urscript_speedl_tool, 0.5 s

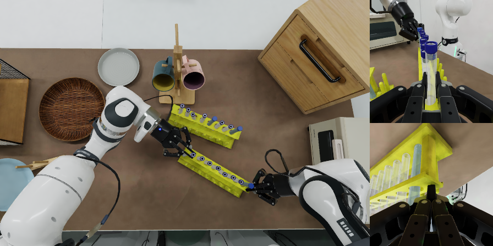R 260 793 -120, -62 75 -22, 33 -1 -94, 0. L 42 757 10, 77 21 -60, -61 1 -79, 14. Camera 897, 2 99 16, 100 -2 0

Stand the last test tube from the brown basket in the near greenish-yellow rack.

speedl(in_tool([0.000, 0.000, 0.000, 0.00, 0.00, 0.00]), a=5) # right
rq_move(255) # right
speedl(in_tool([-0.028, 0.005, 0.006, 0.01, 0.01, -0.02]), a=5) # left
rq_move(255) # left
